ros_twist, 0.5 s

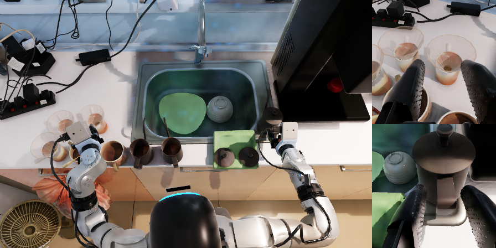R 316 -350 84, 87 -9 -49, -11 -99 -2, 37. L 372 296 177, 85 35 -39, 38 -93 0, 37. Camera 11 -5 862, 44 -4 -90, -14 -99 -3

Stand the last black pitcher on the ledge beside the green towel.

right_twist: {linear: {x: 0.010, y: 0.001, z: -0.008}, angular: {x: 0.00, y: 0.00, z: 0.02}}
right_gripper: {position: 0.000}
left_twist: {linear: {x: 0.000, y: 0.000, z: 0.000}, angular: {x: 0.00, y: 0.00, z: 0.00}}
left_gripper: {position: 0.038}
